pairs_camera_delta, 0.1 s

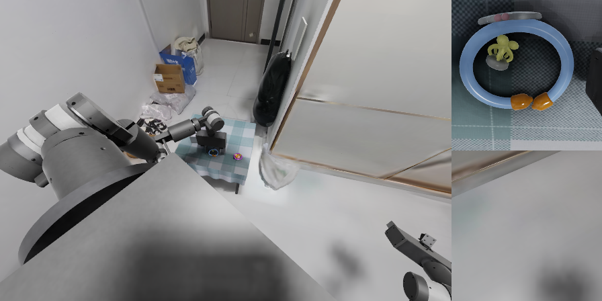R 672 314 575, 52 -8 85, 72 57 -39, 86. L -75 3 926, 1 56 83, 99 13 -10, 72. Base. Head 42 56. Camera 792, 0 -56 -83

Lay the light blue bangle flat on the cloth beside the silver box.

R: position x=+0 y=+0 z=+0 rotation rx=+0.0 ry=+0.0 rz=+0.0 | L: position x=+0 y=+3 z=+5 rotation rx=-0.1 ry=+0.0 rz=-0.1 grip=-1 | base forward=+0 left=+0 turn_left=+0.0 | head pan=-0.1 tilt=+0.0
